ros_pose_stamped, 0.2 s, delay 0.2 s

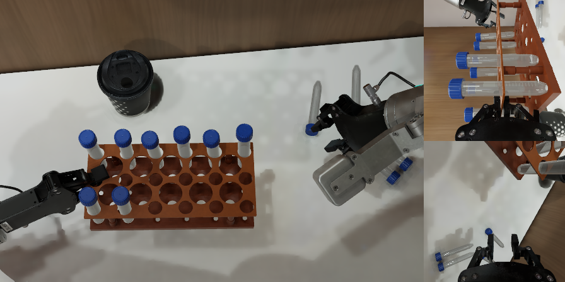R 560 -157 191, 28 44 -85, 70 52 49, 26. L 527 150 199, 35 -94 0, 0 1 -100, 4. Camera 208 35 970, 42 -4 -91, -10 -100 0
right_pose: {position: {x: 0.5601, y: -0.1572, z: 0.1909}, orientation: {x: 0.412, y: 0.870, z: 0.269, w: 0.033}}
right_gripper: {position: 0.0261}
left_pose: {position: {x: 0.5269, y: 0.1498, z: 0.1989}, orientation: {x: -0.126, y: 0.698, z: -0.694, w: 0.128}}
left_gripper: {position: 0.0039}

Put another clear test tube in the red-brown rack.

right_pose: {position: {x: 0.6069, y: -0.1724, z: 0.1567}, orientation: {x: 0.331, y: 0.922, z: 0.173, w: 0.098}}
right_gripper: {position: 0.0255}
left_pose: {position: {x: 0.5268, y: 0.1498, z: 0.1989}, orientation: {x: -0.126, y: 0.698, z: -0.693, w: 0.128}}
left_gripper: {position: 0.0000}
